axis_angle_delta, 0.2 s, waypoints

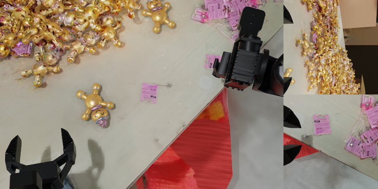R 483 -260 71, 24 -17 -96, -58 -82 0, 33. L 478 223 140, 96 -16 -24, -16 -99 -1, 94. Camera 211 74 920, 33 -11 -94, -33 -94 0

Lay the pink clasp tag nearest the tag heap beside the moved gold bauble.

right position: 0.4 -0.4 -1.9; rotation: 0.00 -0.07 1.00 0.4; gripper: 3.2
